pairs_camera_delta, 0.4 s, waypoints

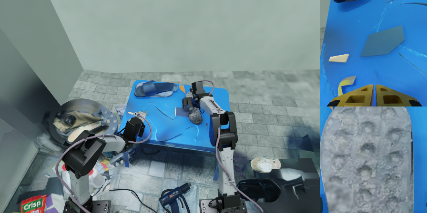R 209 -17 1181, -1 8 100, 100 -7 1, 93. L -129 88 1083, 8 -38 92, 93 36 7, 1. Camera 974, -2 -57 -82

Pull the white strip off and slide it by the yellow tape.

R: position x=-4 y=-11 z=-9 rotation rx=+0.4 ry=-0.2 rz=+0.1 grip=+1 | L: position x=-6 y=+10 z=+3 rotation rx=-0.5 ry=-0.6 rz=-0.2 grip=-1
